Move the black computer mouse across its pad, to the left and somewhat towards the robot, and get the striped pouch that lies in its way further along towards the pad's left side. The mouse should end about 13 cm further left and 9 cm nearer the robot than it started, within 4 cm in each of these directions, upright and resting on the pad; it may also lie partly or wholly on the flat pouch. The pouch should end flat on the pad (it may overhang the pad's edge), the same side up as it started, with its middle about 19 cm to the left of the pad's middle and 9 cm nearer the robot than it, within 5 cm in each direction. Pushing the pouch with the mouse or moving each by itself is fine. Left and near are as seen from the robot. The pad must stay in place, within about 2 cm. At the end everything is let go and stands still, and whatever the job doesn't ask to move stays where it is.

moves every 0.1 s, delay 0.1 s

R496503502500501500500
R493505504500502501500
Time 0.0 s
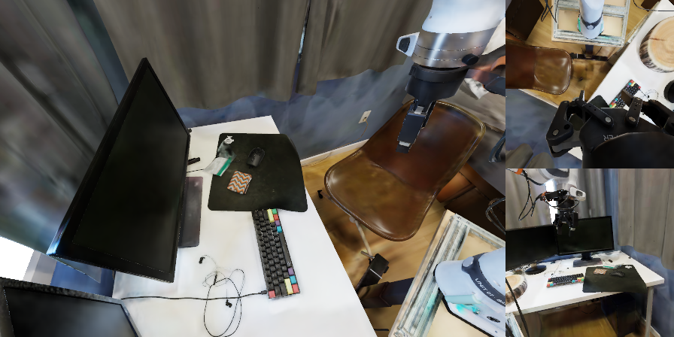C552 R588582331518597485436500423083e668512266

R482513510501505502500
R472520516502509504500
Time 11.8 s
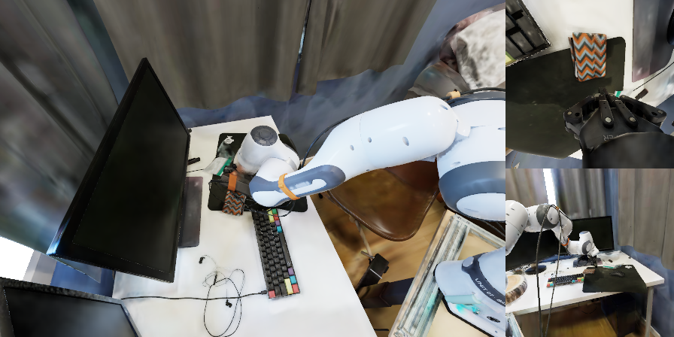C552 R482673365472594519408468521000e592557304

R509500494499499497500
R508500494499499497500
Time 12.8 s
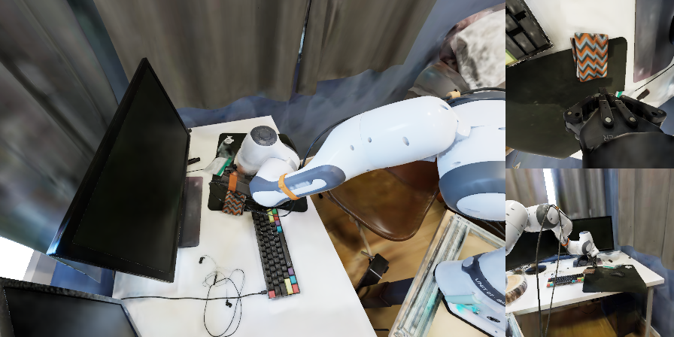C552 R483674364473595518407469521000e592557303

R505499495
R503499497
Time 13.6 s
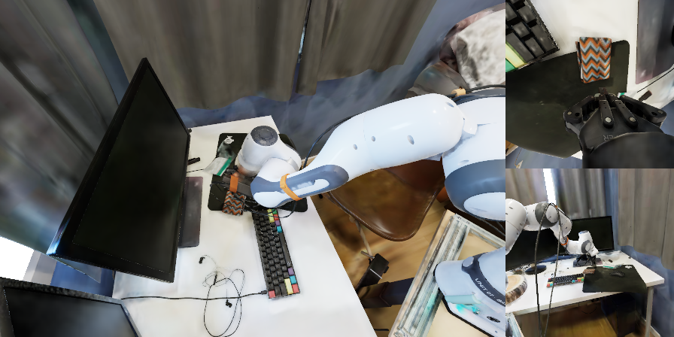C552 R485673363474595517407471521000e592556303

hold
hold
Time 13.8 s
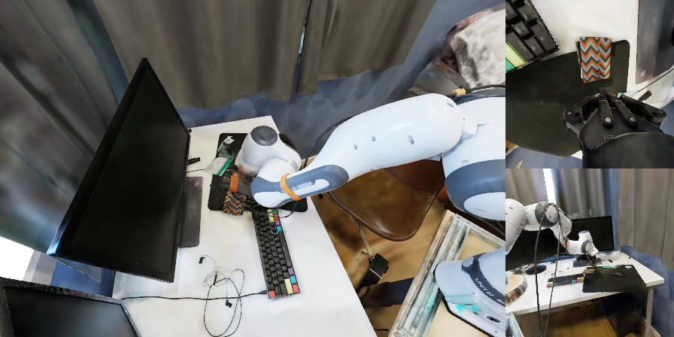C552 R485673363474595518407471520000e592556303

R502493507500500500540
R504487513500501499540
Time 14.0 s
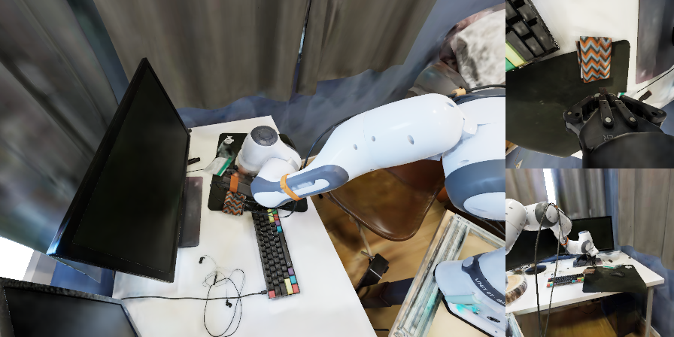C552 R485673363474595518407471520002e592555303

R512476527500503497540
R517469540501505495540
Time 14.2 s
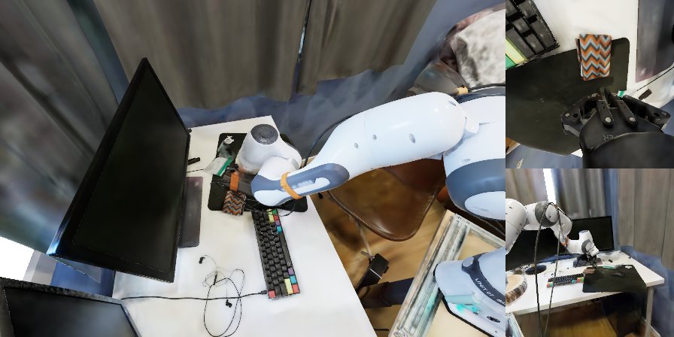C552 R486671365476595518406472521020e593554303

R523472555501507494540
R526480565501508493540
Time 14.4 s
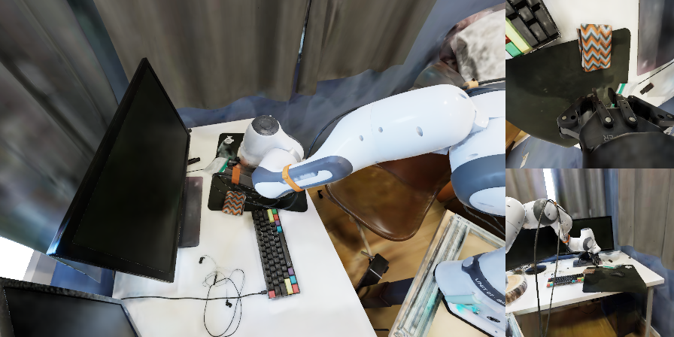C552 R490666372480596520406475524038e594552304

R527491571501509492540
R526500573501509492536
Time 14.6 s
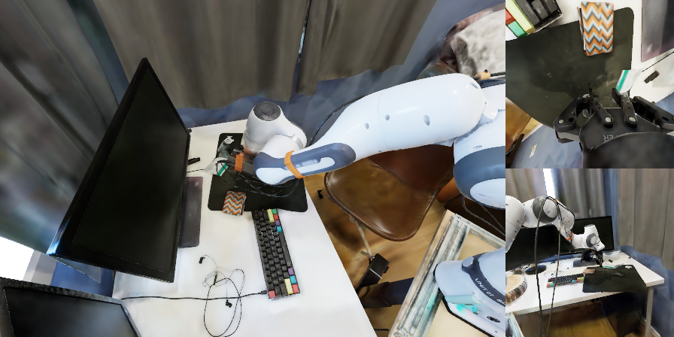C552 R497663382485597521407479529055e596552306

R520509568502508493528
R513516563502507494519
